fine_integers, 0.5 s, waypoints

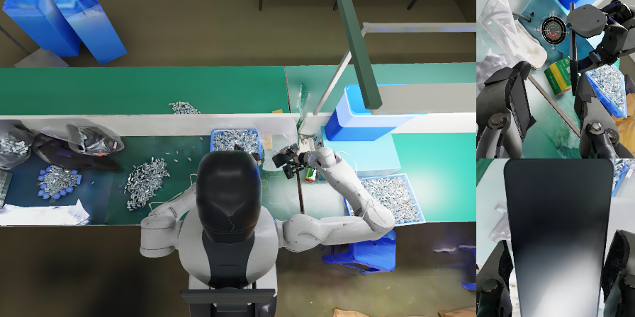R 408 -286 207, 35 60 -72, 61 44 66, 79. L 391 -155 226, 49 -87 -5, -64 -39 66, 34. Camera -45 -31 1319, 37 0 -93, -1 -100 0
40801,-28570,20679,11552,25929,11449,7945,39133,-15484,22629,17026,-2888,10239,3389

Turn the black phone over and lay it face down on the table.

31186,-28170,10469,20034,24872,7683,3818,49320,398,23819,20381,-7912,6215,3406
